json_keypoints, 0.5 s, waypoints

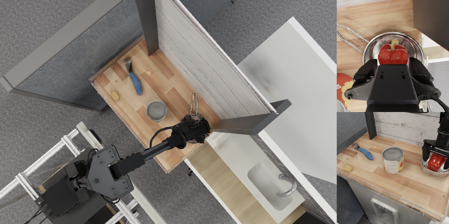R 347 -92 33, -2 1 -100, -11 -99 0, 56. Camera 287 -34 860, 4 4 -100, 78 -63 1
{"arm": {"points": [349.1, -92.8, 152.6, 350.8, -54.2, 32.8, 342.4, -129.7, 32.5]}}

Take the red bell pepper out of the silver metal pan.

{"arm": {"points": [349.4, -91.8, 152.5, 348.2, -81.1, 32.6, 346.0, -101.0, 32.5]}}
